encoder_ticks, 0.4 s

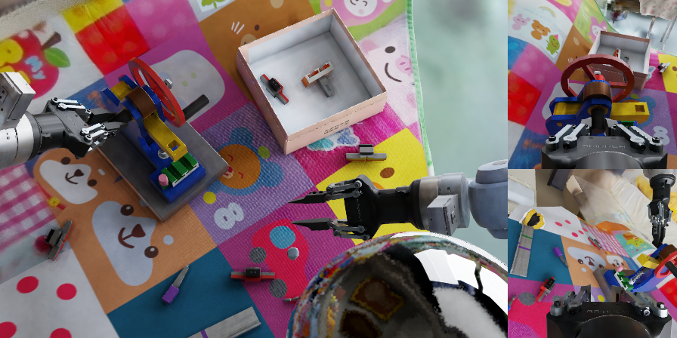R joints -139 -6 58 126 13 16 6, 319 -101 136, 44 79 -42, 83 -17 54, 29. L joints -52 -43 106 -91 -80 8 32, 544 91 180, 22 -68 -70, -95 -32 1, 20. Camera 33 93 1113, 35 -15 -92, -40 -92 0
471,1985,2710,3482,2199,2225,2120,29,1453,1562,3251,1008,1133,2142,2408,20

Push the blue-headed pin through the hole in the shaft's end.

448,2055,2677,3487,2242,2226,2034,30,1455,1559,3249,1008,1135,2138,2405,0
